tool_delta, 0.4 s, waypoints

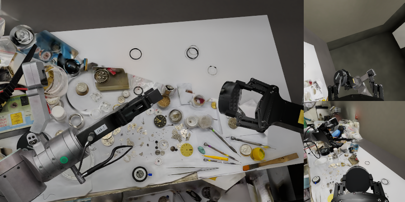R 229 541 161, -91 23 35, 36 -1 93, 53. L 55 494 147, 83 -19 53, -1 -95 -32, 70. Camera 702, 11 96 27, 99 -12 0

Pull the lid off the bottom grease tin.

R548498537511530501460 L496499524486498492500
